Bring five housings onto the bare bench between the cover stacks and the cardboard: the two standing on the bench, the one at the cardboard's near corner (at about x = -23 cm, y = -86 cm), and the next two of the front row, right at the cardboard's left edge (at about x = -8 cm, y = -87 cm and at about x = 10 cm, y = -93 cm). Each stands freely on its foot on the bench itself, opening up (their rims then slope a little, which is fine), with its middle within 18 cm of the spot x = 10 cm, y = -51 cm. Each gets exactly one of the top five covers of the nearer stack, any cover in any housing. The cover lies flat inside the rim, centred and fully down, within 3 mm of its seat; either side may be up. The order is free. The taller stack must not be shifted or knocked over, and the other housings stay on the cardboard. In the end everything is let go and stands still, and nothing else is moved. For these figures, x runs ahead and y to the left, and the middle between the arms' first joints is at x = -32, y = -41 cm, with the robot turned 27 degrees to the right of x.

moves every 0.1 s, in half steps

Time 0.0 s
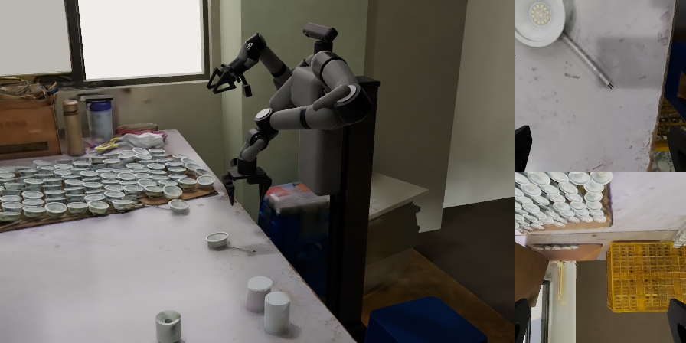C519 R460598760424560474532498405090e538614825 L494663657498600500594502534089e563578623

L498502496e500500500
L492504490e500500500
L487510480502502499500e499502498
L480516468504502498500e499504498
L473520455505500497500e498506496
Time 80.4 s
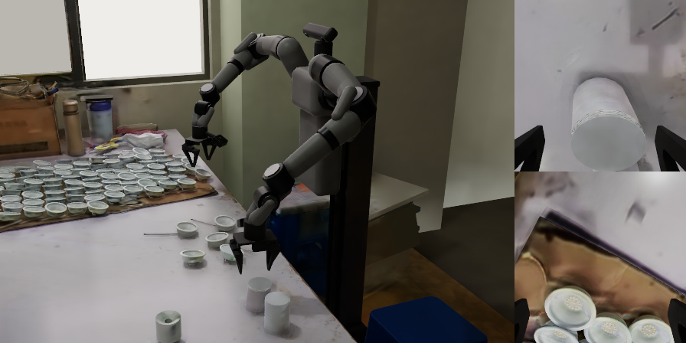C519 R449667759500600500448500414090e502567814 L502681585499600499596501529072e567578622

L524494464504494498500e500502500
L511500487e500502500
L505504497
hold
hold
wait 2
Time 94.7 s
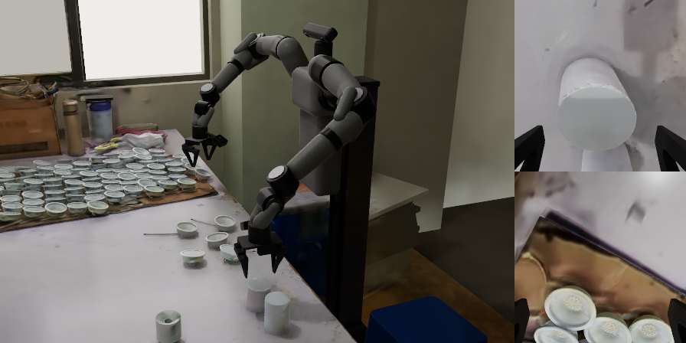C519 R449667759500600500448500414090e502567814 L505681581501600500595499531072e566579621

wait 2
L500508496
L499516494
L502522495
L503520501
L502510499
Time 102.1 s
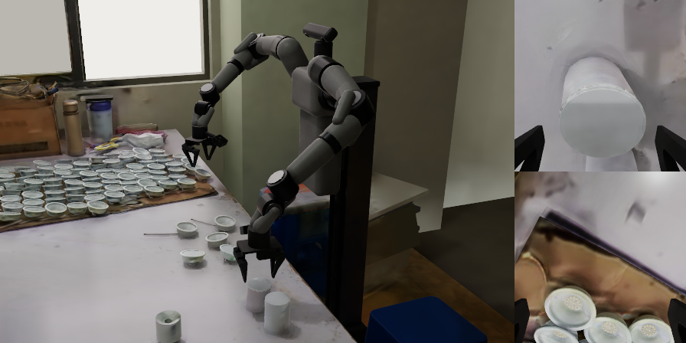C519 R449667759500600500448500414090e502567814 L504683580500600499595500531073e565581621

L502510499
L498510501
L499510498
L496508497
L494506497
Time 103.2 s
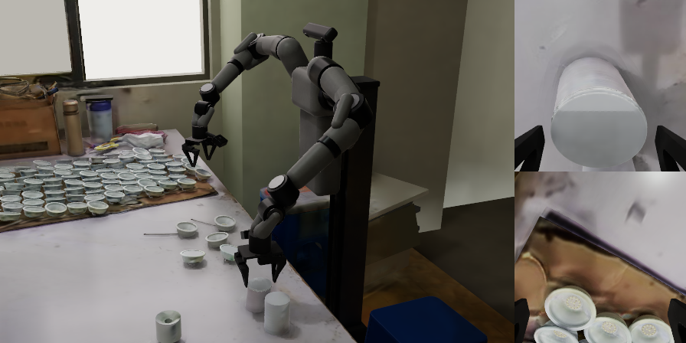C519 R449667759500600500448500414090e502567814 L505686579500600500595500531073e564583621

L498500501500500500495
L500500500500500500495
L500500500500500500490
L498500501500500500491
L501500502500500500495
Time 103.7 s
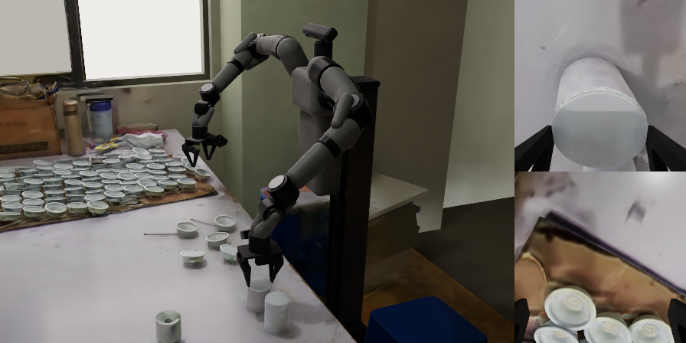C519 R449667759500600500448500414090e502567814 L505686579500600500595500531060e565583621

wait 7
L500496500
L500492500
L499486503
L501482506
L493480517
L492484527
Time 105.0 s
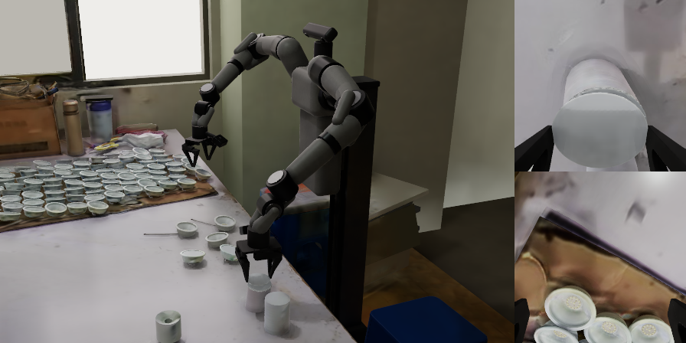C519 R449667759500600500448500414090e502567814 L503683581499600499595501531060e565581621

L481490549501502497500
L475494562500506496500
L473496563502508495500
L472498561500508496500
L469500565499510494500
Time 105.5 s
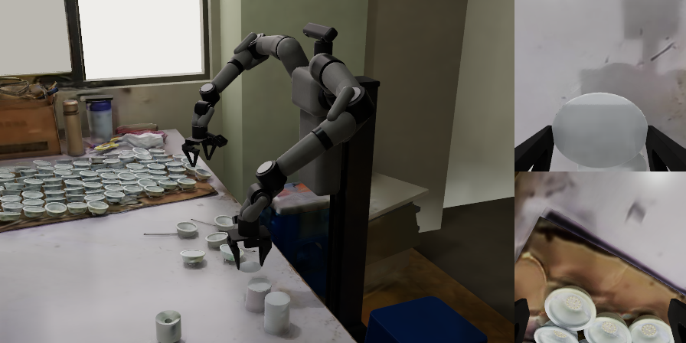C519 R449667759500600500448500414090e502567814 L497682595502600499596498527060e565579622

L467502573499512494500
L464500572500512496500
L466500571500512496500
L468500567499512494500
L469500572499514494500
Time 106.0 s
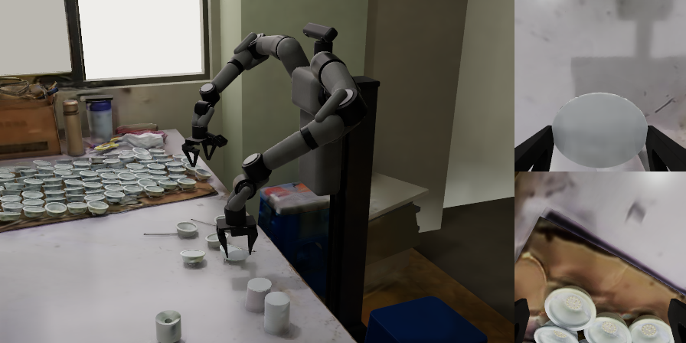C519 R449667759500600500448500414090e502567814 L490682610506600498598495518060e561580622

L467500573499514494500
L466500571499514494500
L466500571499514494500
L467500573499514494500
L470500574499514494500
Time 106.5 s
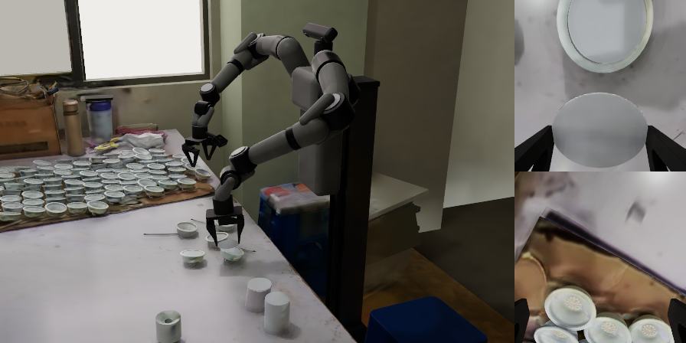C519 R449667759500600500448500414090e502567814 L481682628510599495599490506060e552584624

L467498573499514494500
L467498573499514494500
L467498573499514494500
L469502572499512494500
L469504572499510494500
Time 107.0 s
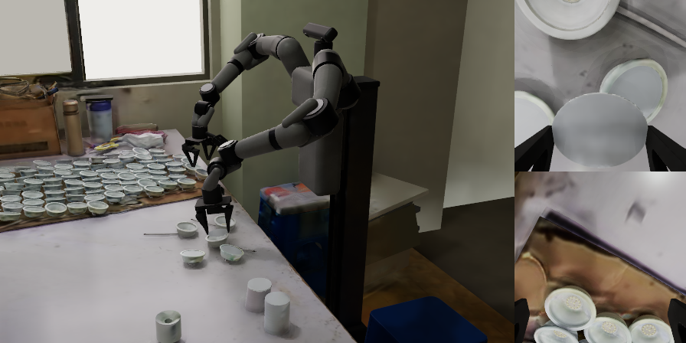C519 R449667759500600500448500414090e502567814 L472682646514599494599486496060e543588627

L475504559498508496500
L485512547498506496500
L493518541498504496500
L497518531
L503520526500504496500
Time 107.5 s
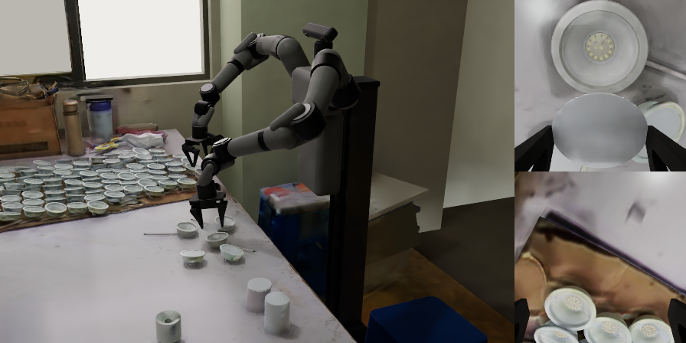C519 R449667759500600500448500414090e502567814 L468683657513599492599486491060e536592630

L509524516
L509524513
L507520512
L505516509
L505514509
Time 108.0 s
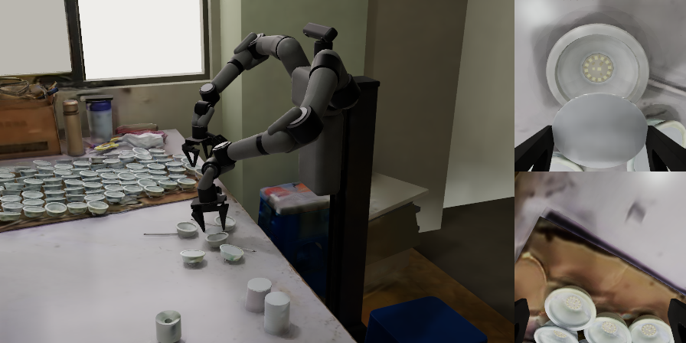C519 R449667759500600500448500414090e502567814 L469688660515598492598484490060e534595631

L505514509
L504514507
L504514507
L503512505
L502508504
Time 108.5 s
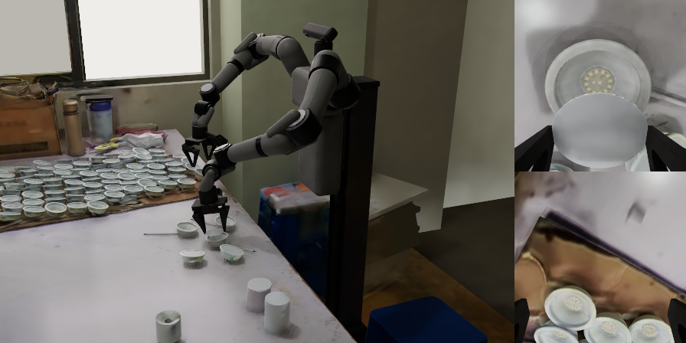C519 R449667759500600500448500414090e502567814 L469690662516598492598484490060e533596632

L503504501
L502504499
L502504499
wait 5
L501508506499500503500
L504512511
L506512515
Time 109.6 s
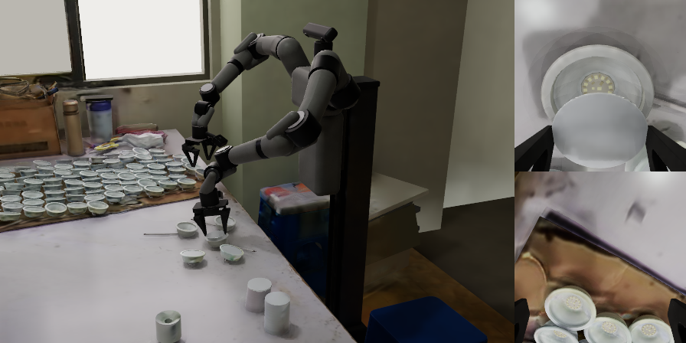C519 R449667759500600500448500414090e502567814 L470692662515598491598484491060e533597633

L502508512
L499506510
L501508511
L501508511
L500508509
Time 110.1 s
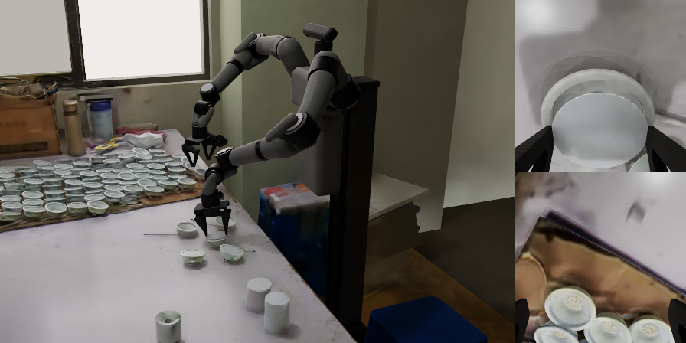C519 R449667759500600500448500414090e502567814 L470694665515599491598484491060e532599633

L502508508
L503506505
L502502504
hold
hold
hold
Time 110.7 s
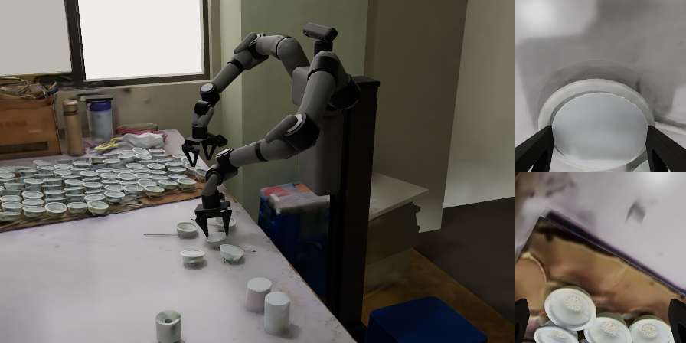C519 R449667759500600500448500414090e502567814 L470695665515598491598484491060e532600634

L498498501501500502514
L498498501501500502514
L499500498500500500508
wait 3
L498486501
L495472503
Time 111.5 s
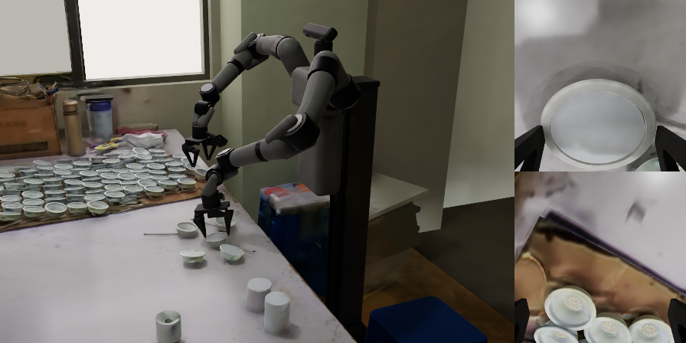C519 R449667759500600500448500414090e502567814 L470694666514599491598485490072e532599633

L502446492
L507422480
L508414468
L508414468
L504446482
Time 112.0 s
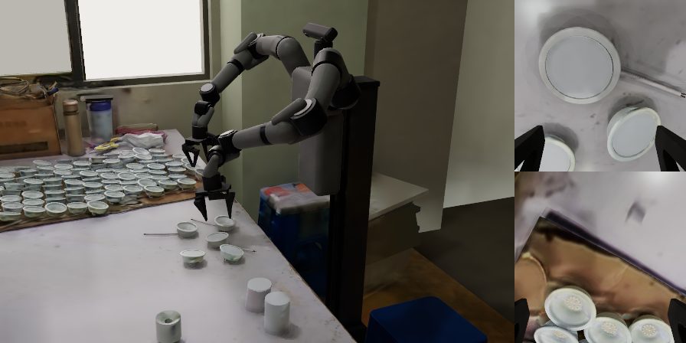C519 R449667759500600500448500414090e502567814 L471677661514599490598485491072e537588630

L501480493
hold
L505500504
L503500505
L505500504
L504500503
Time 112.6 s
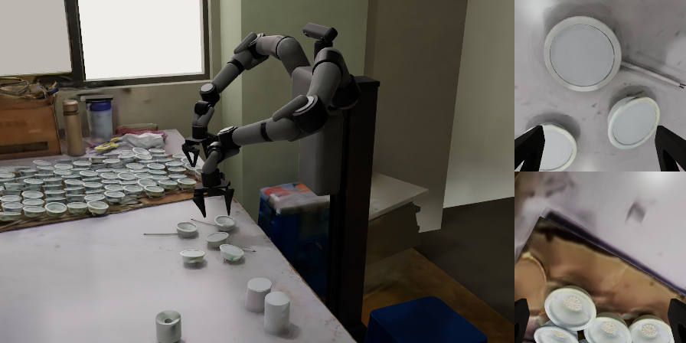C519 R449667759500600500448500414090e502567814 L471675660514599491599485491072e538586629

hold
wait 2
L500504488502498499500e505500497
L504514452503492501500e518500490
L508526402504486503500e536498483
L518534346502476504500e553496476
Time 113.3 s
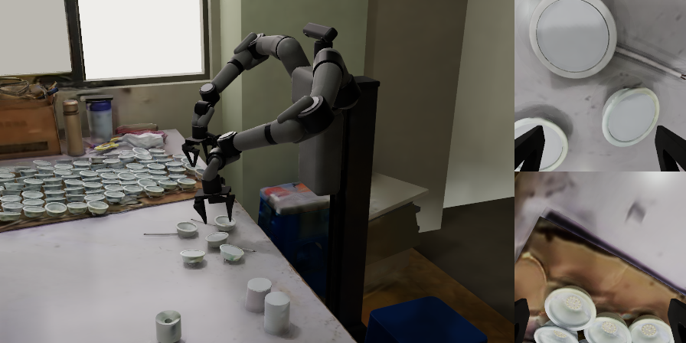C519 R449667759500600500448500414090e502567814 L473679650514599495599485494072e542586627

L540538314503470505500e565492473
L562534300504468507500e572488477
L584524292502466508500e575482479
L598508296500466512500e574478485
L603494314498470513500e567476489
